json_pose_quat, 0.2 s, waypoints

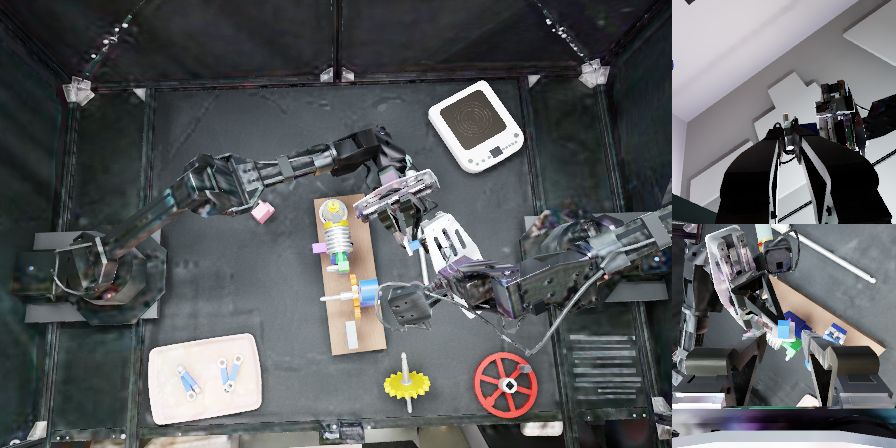R -19 -127 293, 41 24 -88, -76 -45 -47, 30. L 9 -101 240, -95 -15 27, 27 -85 46, 4. Camera -158 24 1053, 23 -1 -97, -4 -100 0
{"right": {"position": [-0.019, -0.127, 0.293], "rotation": [0.211, -0.843, 0.480, -0.123], "gripper": 0.030}, "left": {"position": [0.009, -0.101, 0.240], "rotation": [0.256, 0.595, -0.101, -0.755], "gripper": 0.004}}

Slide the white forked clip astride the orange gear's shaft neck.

{"right": {"position": [-0.009, -0.122, 0.277], "rotation": [0.212, -0.841, 0.483, -0.122]}, "left": {"position": [0.008, -0.100, 0.240], "rotation": [0.255, 0.598, -0.102, -0.753], "gripper": 0.000}}
